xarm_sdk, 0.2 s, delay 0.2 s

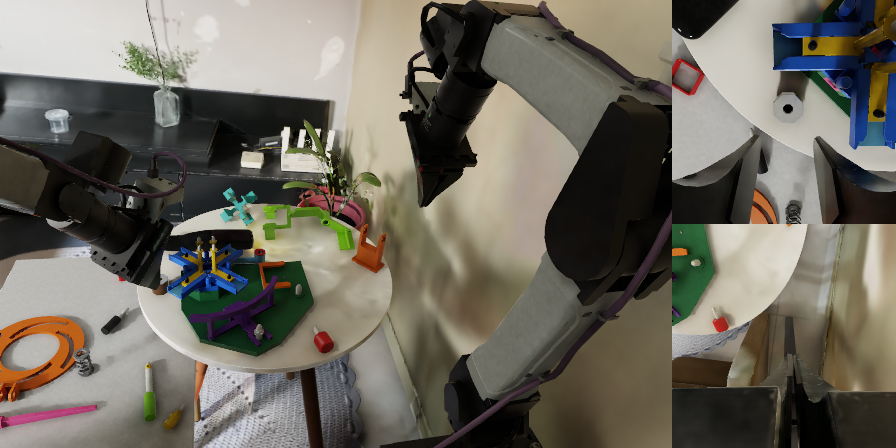R 270 -302 238, 42 0 -91, 1 -100 0, 1. L 354 100 51, 46 -44 -77, -69 -72 0, 44. Camera -269 -20 560, 80 -24 -55, -21 -97 11
right.set_servo_cartesian([269.7, -301.6, 238.0, 179.9, -24.8, 0.4])
right.set_gripper_position(13)
left.set_servo_cartesian([353.5, 100.4, 50.6, -179.9, -39.8, -44.0])
left.set_gripper_position(426)

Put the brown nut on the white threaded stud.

right.set_servo_cartesian([269.6, -301.6, 238.3, 179.8, -24.8, 0.6])
right.set_gripper_position(19)
left.set_servo_cartesian([365.0, 88.8, 39.1, -179.7, -40.5, -44.3])
left.set_gripper_position(432)
